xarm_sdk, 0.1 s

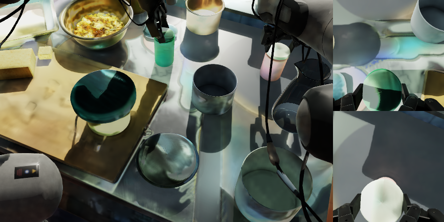R 793 -45 110, 18 8 -98, 39 -92 0, 71. L 704 308 120, 6 -30 -95, -97 -23 1, 65. Camera -57 -21 811, 56 23 -80, 39 -92 1
right.set_servo_cartesian([792.9, -44.9, 110.0, -179.7, -11.5, 22.7])
right.set_gripper_position(675)
left.set_servo_cartesian([704.4, 307.7, 119.9, 179.4, -17.9, -76.6])
left.set_gripper_position(620)

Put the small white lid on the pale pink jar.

right.set_servo_cartesian([791.5, -45.1, 110.8, -179.8, -11.4, 22.7])
right.set_gripper_position(297)
left.set_servo_cartesian([704.7, 307.1, 119.9, 179.4, -17.9, -76.6])
left.set_gripper_position(237)
